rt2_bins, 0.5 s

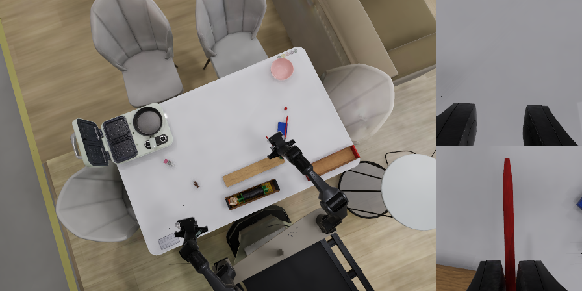R 459 -206 115, 34 3 -94, 18 -98 3, 6. L 286 341 159, 35 -11 -93, -27 -96 1, 25. Camera 401 135 1497, 13 -5 -99, -42 -91 -1

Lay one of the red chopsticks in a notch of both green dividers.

0 93 170 128 127 132 198 243 128 128 128 128 128 128 175
